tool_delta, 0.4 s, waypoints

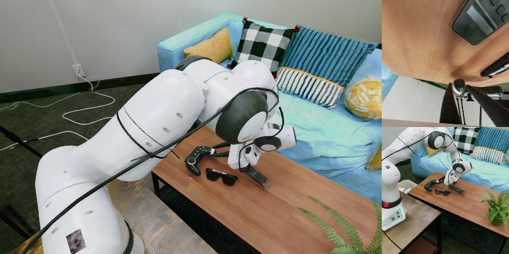R 109 756 597, -78 58 23, -26 3 -96, 38. Camera 808, 1 71 71, 100 -1 0

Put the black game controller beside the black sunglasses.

R519500512501501505493
